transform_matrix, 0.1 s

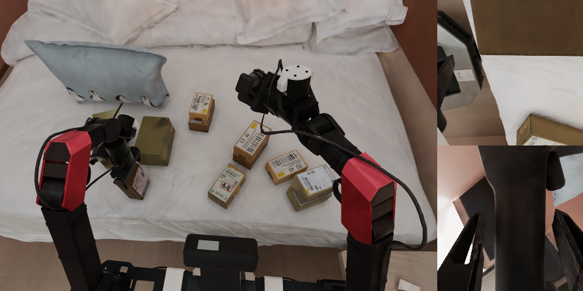R 507 -48 430, 81 51 -27, -50 37 -79, 44. L 331 324 166, -3 5 -100, 99 -14 -3, 100. Camera 3 -6 919, 52 6 -85, 8 -100 -2
right matrix: 0.303 -0.498 0.812 0.507 -0.775 0.367 0.515 -0.048 -0.555 -0.785 -0.275 0.430; gripper: 0.044
left matrix: 0.139 0.990 -0.026 0.331 0.989 -0.138 0.048 0.324 0.044 -0.032 -0.999 0.166; gripper: 0.100

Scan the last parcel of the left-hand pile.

right matrix: 0.303 -0.498 0.812 0.507 -0.775 0.367 0.515 -0.048 -0.554 -0.785 -0.275 0.431; gripper: 0.000
left matrix: 0.206 0.979 -0.006 0.331 0.959 -0.201 0.198 0.313 0.192 -0.046 -0.980 0.174; gripper: 0.101
